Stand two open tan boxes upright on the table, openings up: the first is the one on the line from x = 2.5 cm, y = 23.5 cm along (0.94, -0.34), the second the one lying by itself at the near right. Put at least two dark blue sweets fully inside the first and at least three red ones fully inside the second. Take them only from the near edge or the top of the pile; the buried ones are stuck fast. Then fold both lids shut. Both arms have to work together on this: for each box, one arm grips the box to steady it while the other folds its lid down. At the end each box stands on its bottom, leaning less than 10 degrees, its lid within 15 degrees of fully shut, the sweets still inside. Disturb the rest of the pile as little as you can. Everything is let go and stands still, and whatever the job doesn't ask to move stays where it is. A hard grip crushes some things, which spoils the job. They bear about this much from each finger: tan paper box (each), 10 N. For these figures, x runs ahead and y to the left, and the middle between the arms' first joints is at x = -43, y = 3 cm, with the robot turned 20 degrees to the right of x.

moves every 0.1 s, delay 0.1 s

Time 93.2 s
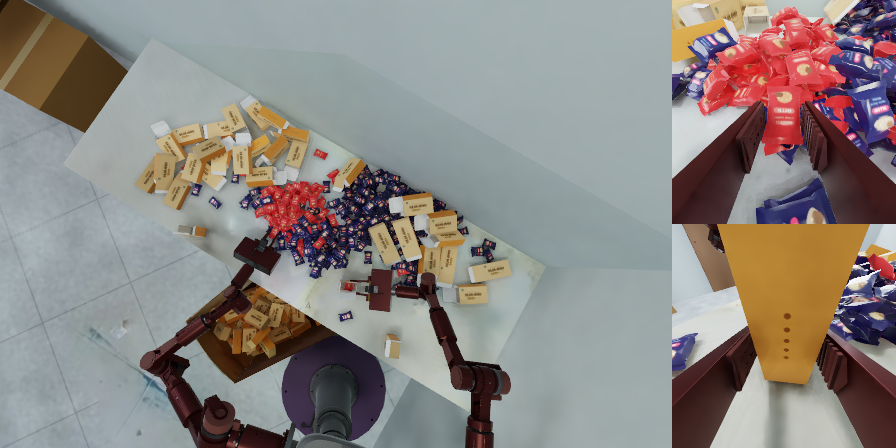C584 R512849222405530508509501600040e594753163 L433844276538557573589499454029e337808158

L500487500
L500487500
L500487500
L500492501
L500497501
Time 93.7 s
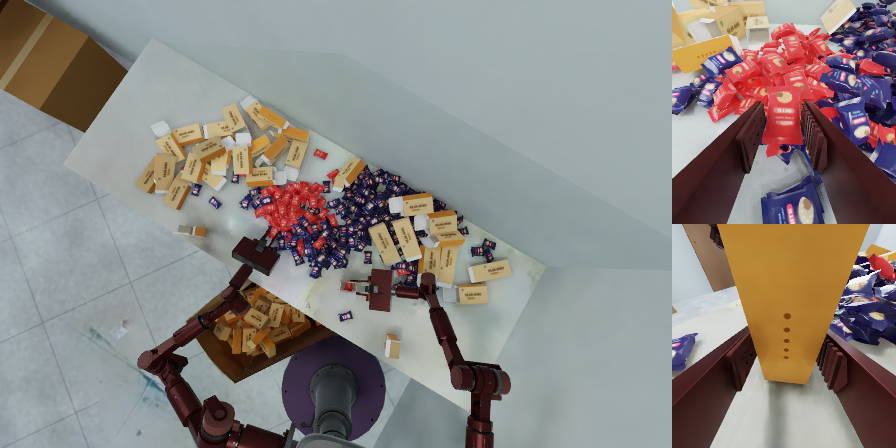C584 R512849222405530508509501600040e594753163 L434839276538557573589499454029e337806160

hold
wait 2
L501498501499499499500e500500501
L504490503497497497500e505501508
L509480504494495494500e510503516
L516472503491493492500e516503524
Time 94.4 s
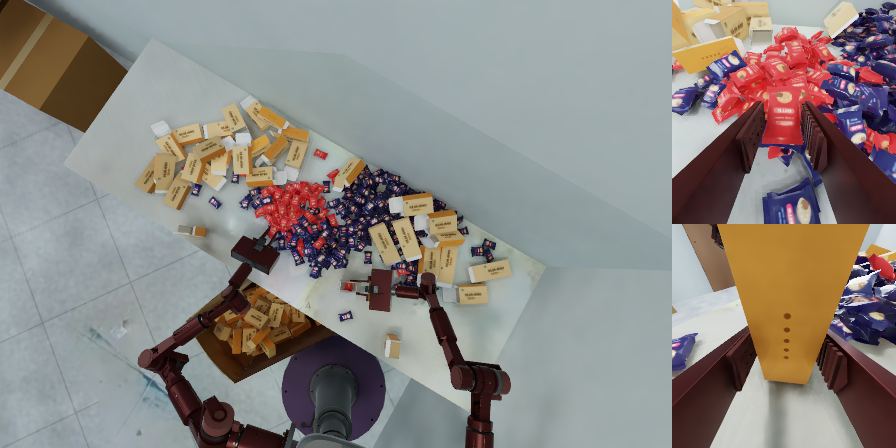C584 R512849222405530508509501600040e594753163 L435834277537560571591491460029e341806166

L521465499489493492500e521501532
L526459493488494492500e523497536
L528457487488495493500e525493538
L527457481488497495500e525490537
L524459478489499497500e524487534
